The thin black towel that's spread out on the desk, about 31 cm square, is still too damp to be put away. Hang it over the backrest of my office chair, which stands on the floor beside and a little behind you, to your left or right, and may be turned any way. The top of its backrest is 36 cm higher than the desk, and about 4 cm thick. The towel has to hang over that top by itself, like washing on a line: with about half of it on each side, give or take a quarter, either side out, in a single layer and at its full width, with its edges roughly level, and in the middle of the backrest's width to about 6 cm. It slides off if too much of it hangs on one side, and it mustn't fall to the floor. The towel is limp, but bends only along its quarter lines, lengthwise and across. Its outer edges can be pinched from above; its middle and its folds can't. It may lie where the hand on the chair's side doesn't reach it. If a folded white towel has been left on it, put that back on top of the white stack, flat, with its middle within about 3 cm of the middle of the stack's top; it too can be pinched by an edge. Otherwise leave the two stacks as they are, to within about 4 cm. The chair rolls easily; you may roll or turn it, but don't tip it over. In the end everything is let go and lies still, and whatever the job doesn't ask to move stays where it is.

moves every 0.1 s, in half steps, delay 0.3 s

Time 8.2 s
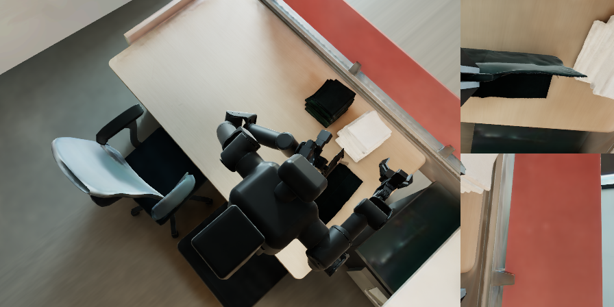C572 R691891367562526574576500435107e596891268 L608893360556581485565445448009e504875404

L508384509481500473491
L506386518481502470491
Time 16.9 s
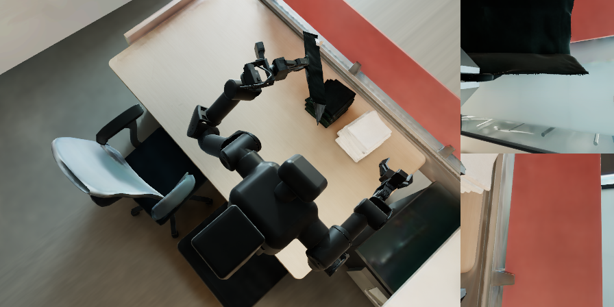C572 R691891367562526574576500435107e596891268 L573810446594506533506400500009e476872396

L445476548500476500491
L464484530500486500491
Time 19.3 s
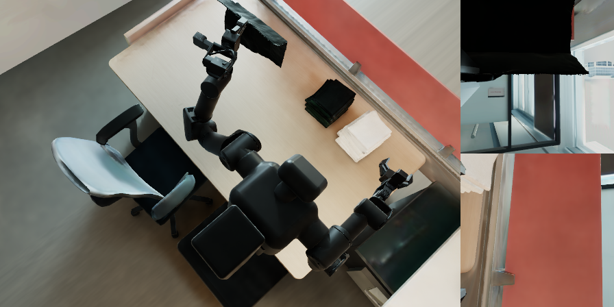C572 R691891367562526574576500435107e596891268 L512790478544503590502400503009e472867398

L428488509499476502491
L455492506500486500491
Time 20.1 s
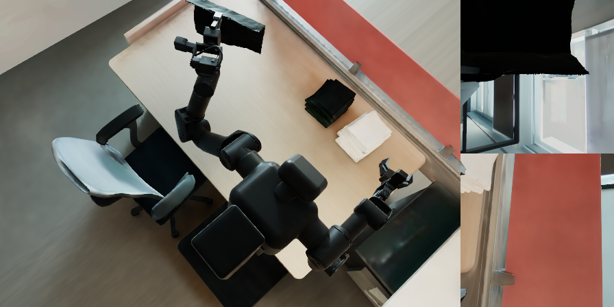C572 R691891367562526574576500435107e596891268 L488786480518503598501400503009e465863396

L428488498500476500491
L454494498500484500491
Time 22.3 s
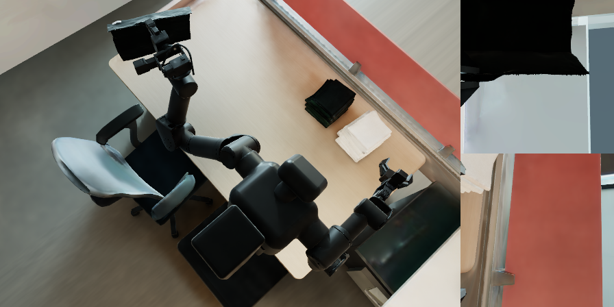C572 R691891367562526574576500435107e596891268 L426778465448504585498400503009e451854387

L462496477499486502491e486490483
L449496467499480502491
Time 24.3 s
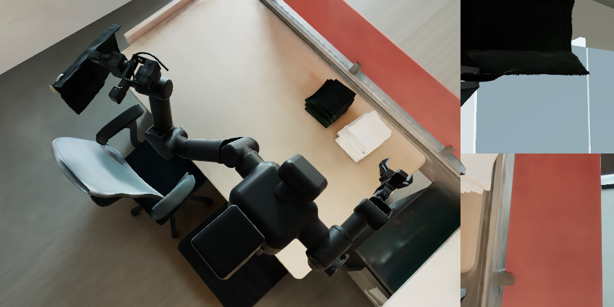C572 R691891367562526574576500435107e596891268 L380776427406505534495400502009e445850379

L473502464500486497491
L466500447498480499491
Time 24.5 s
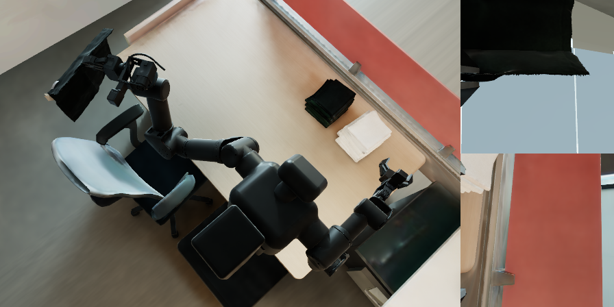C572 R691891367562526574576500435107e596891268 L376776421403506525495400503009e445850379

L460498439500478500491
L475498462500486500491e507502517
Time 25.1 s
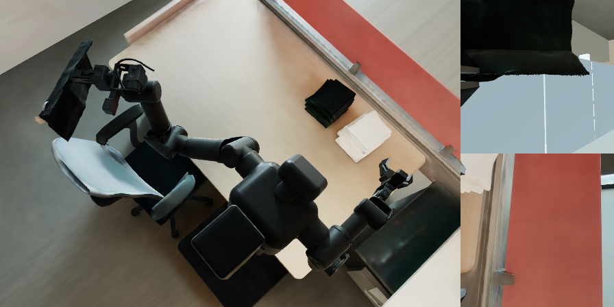C572 R691891367562526574576500435107e596891268 L367775407400506507494400502009e445850380

L482498460498486499491e506496518
L476496445498482499491e506494521
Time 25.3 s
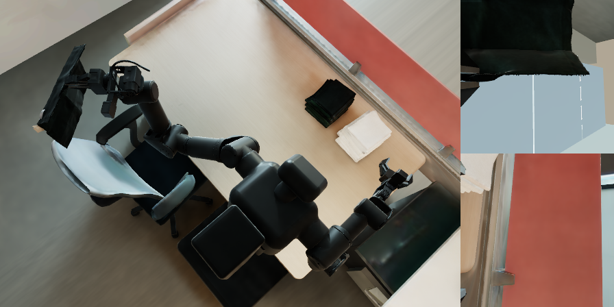C572 R691891367562526574576500435107e596891268 L363776400400506498493400501009e445849381

L470506434503478497491
L480504459501486498491
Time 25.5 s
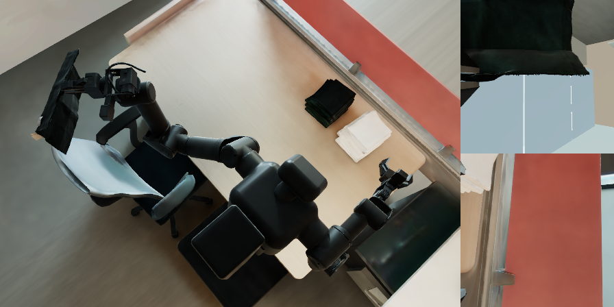C572 R691891367562526574576500435107e596891268 L361775394401506491494400502009e446849382

L483500462500488500491
L480496443500482500491e503488515
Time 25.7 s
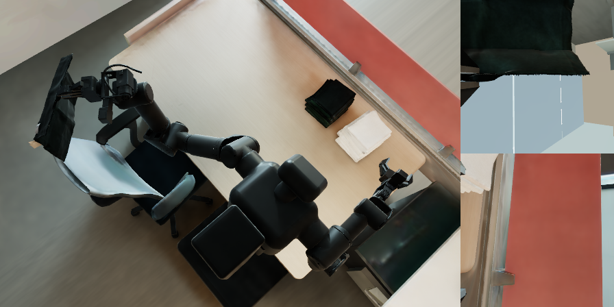C572 R691891367562526574576500435107e596891268 L358776389401507485493400500009e446848383

L475498431501478498491e503486521
L482504460503486497491
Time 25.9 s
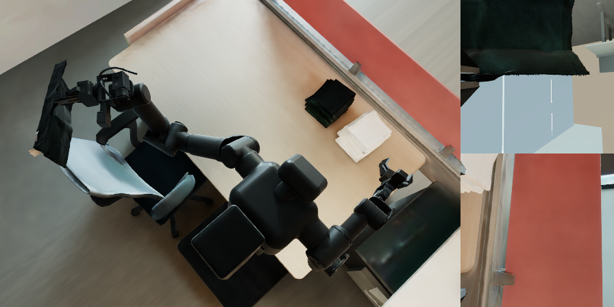C572 R691891367562526574576500435107e596891268 L356775383403507478493400500009e446847383

L483506459500486497491
L482498442498482499491
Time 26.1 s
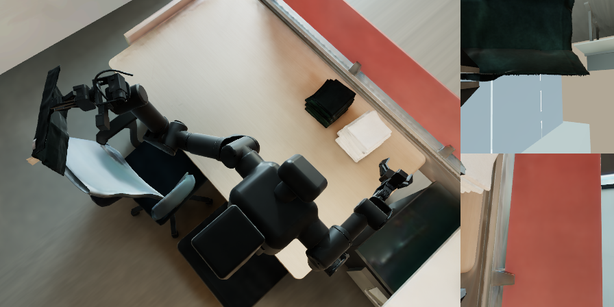C572 R691891367562526574576500435107e596891268 L355775378404507472493400499009e446847384

L480498432500478500491
L487498460500486500491e500486513
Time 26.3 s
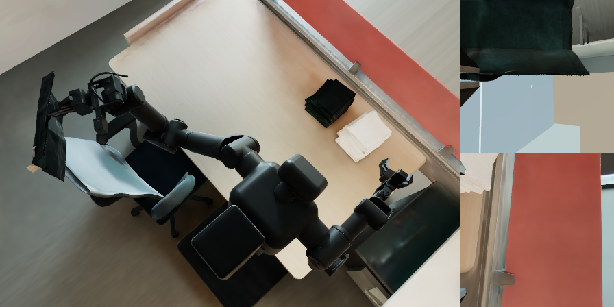C572 R691891367562526574576500435107e596891268 L353776374406508468492400499009e445845385

L486500461501488498491e501484514
L480502443501484498491
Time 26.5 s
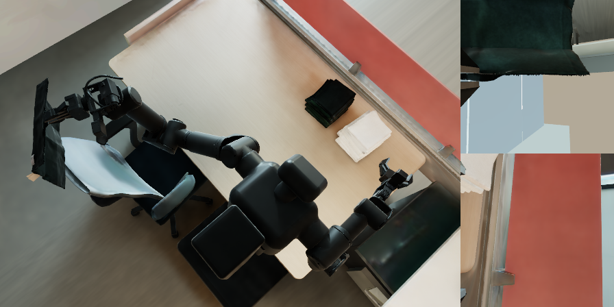C572 R691891367562526574576500435107e596891268 L351776366409508460492400499009e445844385

L478504431501478498491
L486498458500486500491
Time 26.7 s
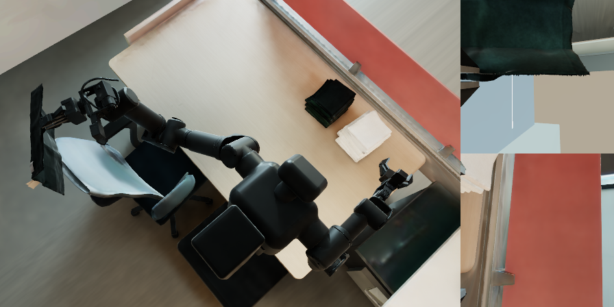C572 R691891367562526574576500435107e596891268 L350775362411508456492400498009e444843385

L485496463500488500491
L485496453500484500491
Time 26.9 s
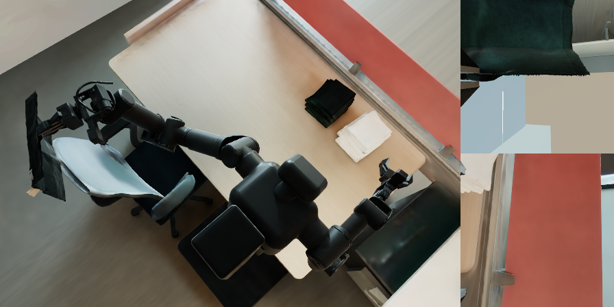C572 R691891367562526574576500435107e596891268 L348776354415508448492400497009e444841385

L485500453500486497491
L487498463500488497491
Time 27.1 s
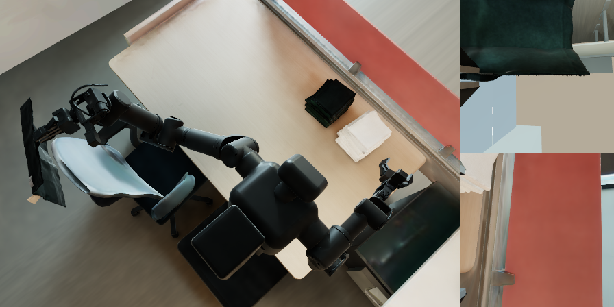C572 R691891367562526574576500435107e596891268 L346776349418508443492400497009e442838384

L491496471500490500491
L493494481500494500491
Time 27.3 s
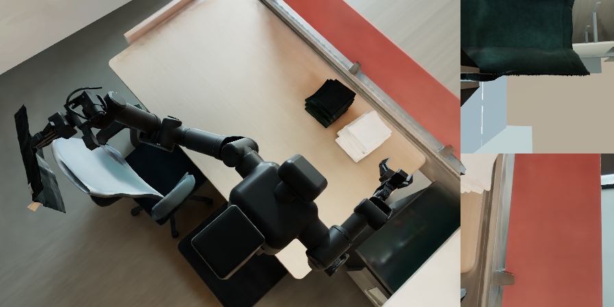C572 R691891367562526574576500435107e596891268 L345777345420509440492400497009e441836383

L493496483500494500491
L493496486e490494475
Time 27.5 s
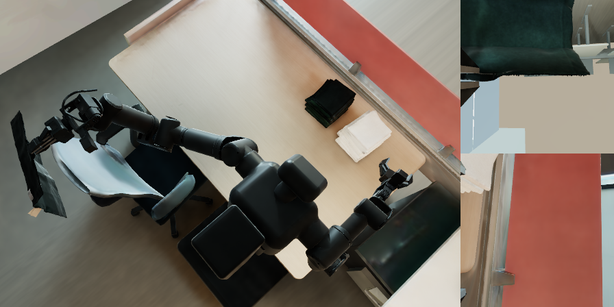C572 R691891367562526574576500435107e596891268 L344777341423509437492400496009e441835382

L495498490500496500491e488496471
L496494489
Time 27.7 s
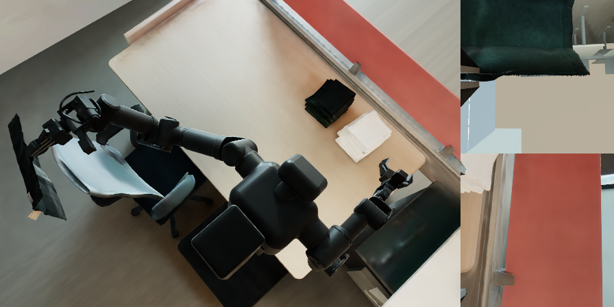C572 R691891367562526574576500435107e596891268 L343777339424509435492400495009e440833380

L495492493497498500491
L496496489500496500491
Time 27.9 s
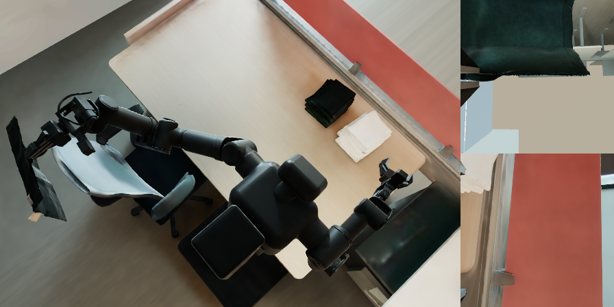C572 R691891367562526574576500435107e596891268 L343777337426510434492400495009e439833379

L498498493
Le494498479
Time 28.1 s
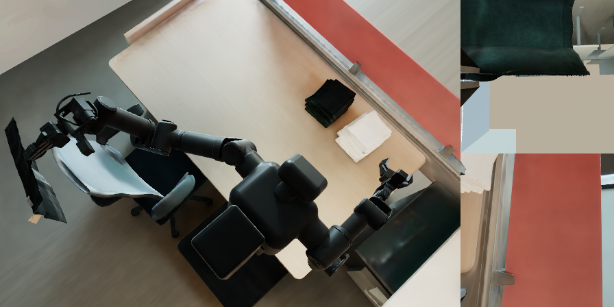C572 R691891367562526574576500435107e596891268 L342776336426509433492400495009e438832377

L499496502e494500482
L500492503
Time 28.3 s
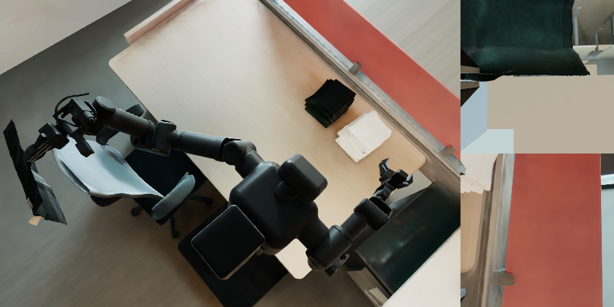C572 R691891367562526574576500435107e596891268 L342777335427510432492400495009e438832376

L499494507
L500496506
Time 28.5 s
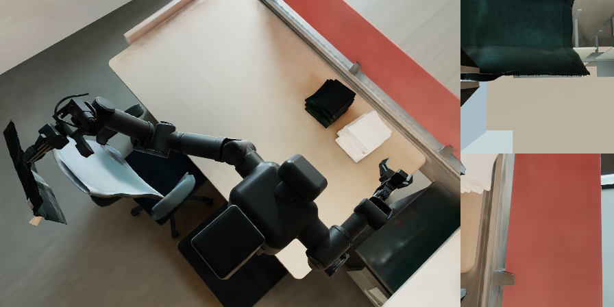C572 R691891367562526574576500435107e596891268 L342777335427510432492401495009e437832375

hold
hold
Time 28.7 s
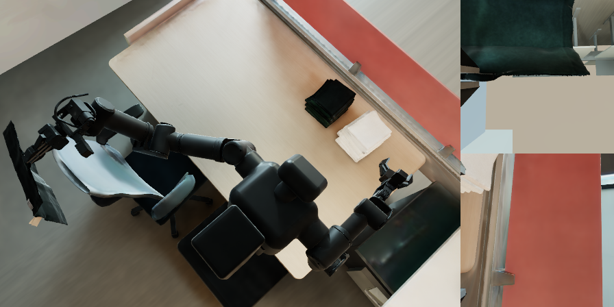C572 R691891367562526574576500435107e596891268 L342776336427509432492400495009e437832375

hold
hold
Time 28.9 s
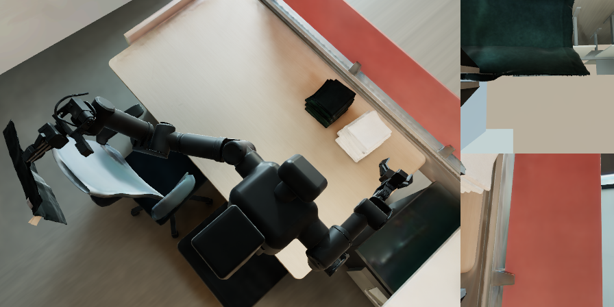C572 R691891367562526574576500435107e596891268 L342776336427509432492400495009e438832375

hold
L499522504
L498544506499498502491
L496566507498496499491
L496574510
L498576511500496500491
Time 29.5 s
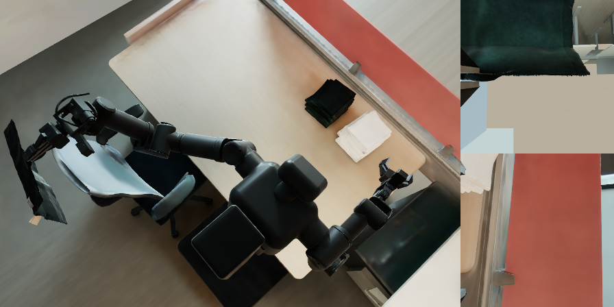C572 R691891367562526574576500435107e596891268 L342781337427508432493400496009e439835376

L500548506e507526495
L498550509e507526492
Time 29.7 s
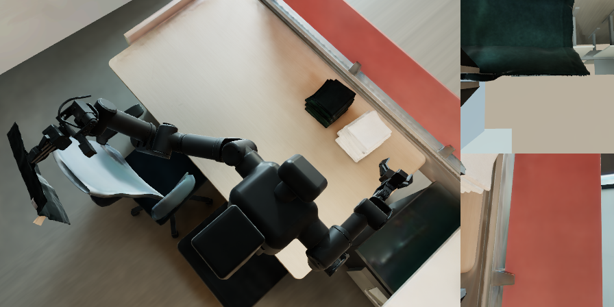C572 R691891367562526574576500435107e596891268 L342787338428508431492400496009e440839377

L498558509498498499491
L495576512
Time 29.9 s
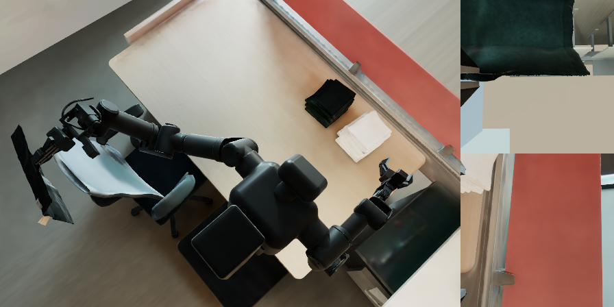C572 R691891367562526574576500435107e596891268 L342793338429509430493400495009e441842377

L500578516500496497491
L504578520
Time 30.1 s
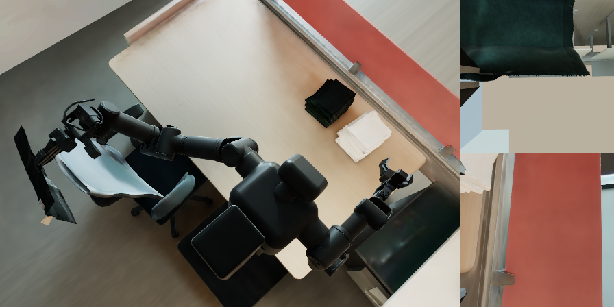C572 R691891367562526574576500435107e596891268 L342799339429508430493400496009e442846377

L504574522500496497491
L518564531501494496491
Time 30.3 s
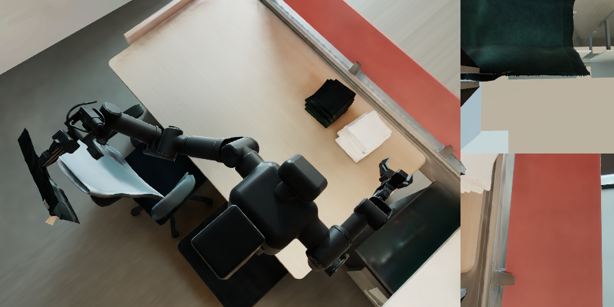C572 R691891367562526574576500435107e596891268 L342805340430508429493400495009e444848378

L530552545502494494491
L533542550504494495491
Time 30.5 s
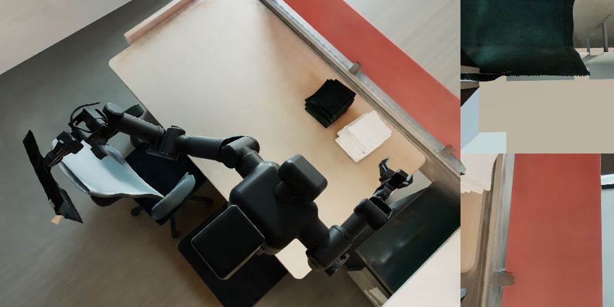C572 R691891367562526574576500435107e596891268 L342812342432508428493400495009e445851379

L538532551505494494491
L542524552504494493491
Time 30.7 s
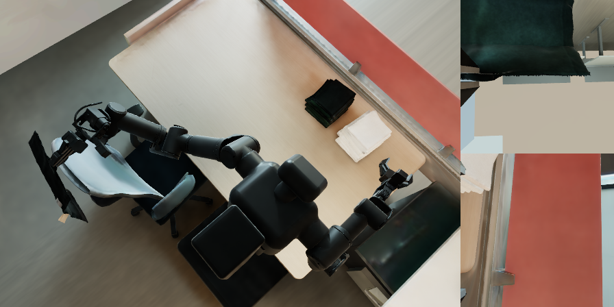C572 R691891367562526574576500435107e596891268 L346819347434511425491401494009e448853382

L546520553504494495491
L545528549505496494491
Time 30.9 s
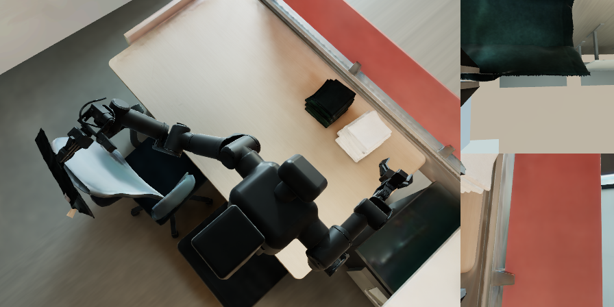C572 R691891367562526574576500435107e596891268 L349821351436513424489401493009e449854385

L544534546507496492491
L546538542505496494491
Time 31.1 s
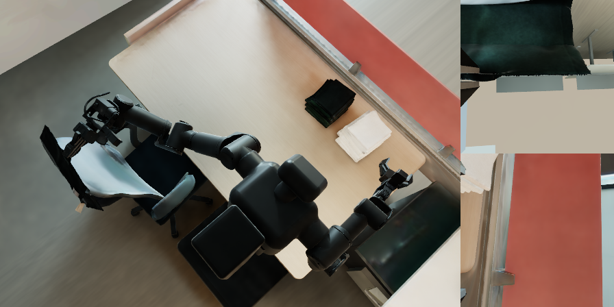C572 R691891367562526574576500435107e596891268 L354823356438515423487401491009e452855387

L542548537504496493491
L539556531505496491491e546514545
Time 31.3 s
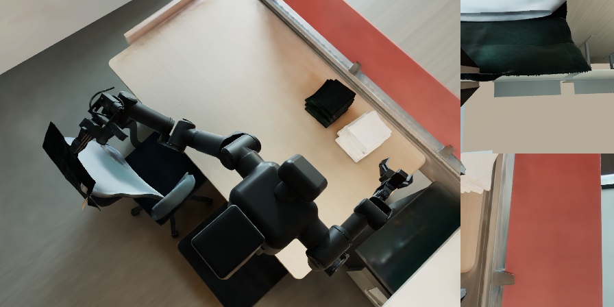C572 R691891367562526574576500435107e596891268 L359826361440519422484402489009e454856390

L536558529507498492491e550510552
L530570526511498491491
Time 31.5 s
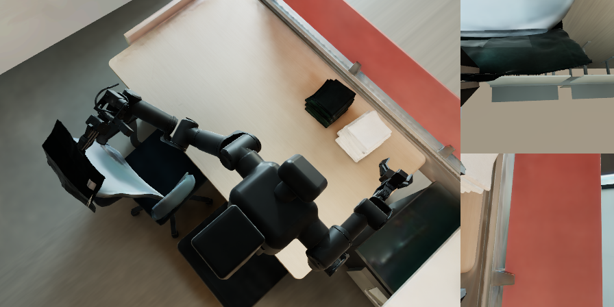C572 R691891367562526574576500435107e596891268 L364831365442521422482402487009e457858393

L524572518507498492491
L521572516504498493491
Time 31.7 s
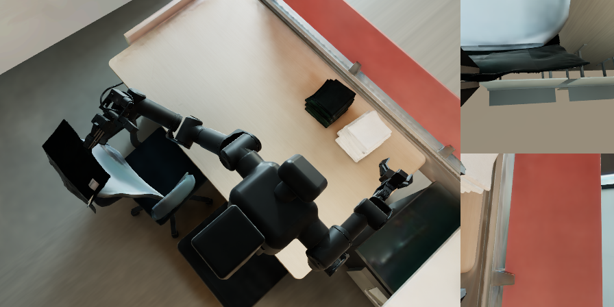C572 R691891367562526574576500435107e596891268 L367836368443524421480403485009e462860396

L511574509505500491491e523504520
L502574504505500491491e517500517
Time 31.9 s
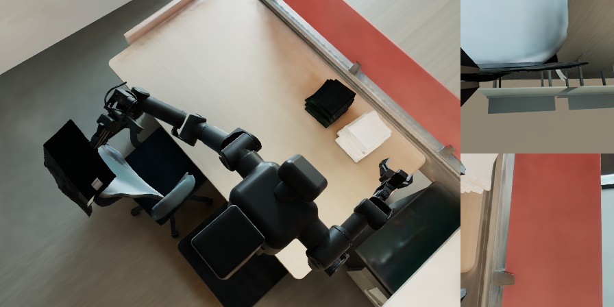C572 R691891367562526574576500435107e596891268 L370843369444527421478404482009e465861398

L502582501508498491491
L489574491507500492491
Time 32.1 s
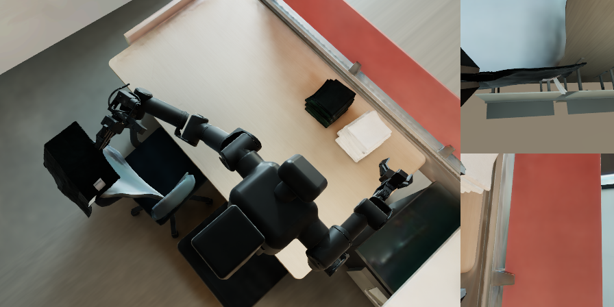C572 R691891367562526574576500435107e596891268 L371850370445528422476404482009e467862399

L480568483504502493491
L477558480502502494491
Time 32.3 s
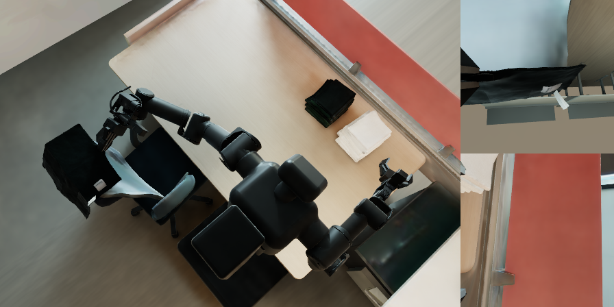C572 R691891367562526574576500435107e596891268 L371858371446533422474406479009e467862400

L485538487
L488528490501500498491
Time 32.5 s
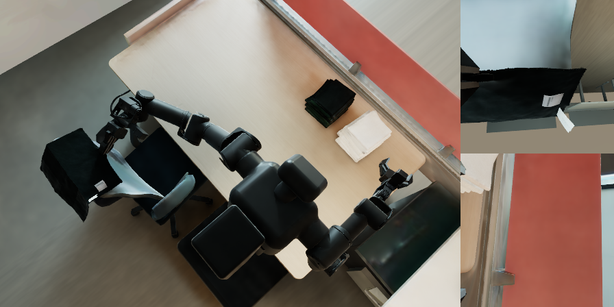C572 R691891367562526574576500435107e596891268 L369865369446536424471407477009e466863398

L486530488503502497491
L488528490
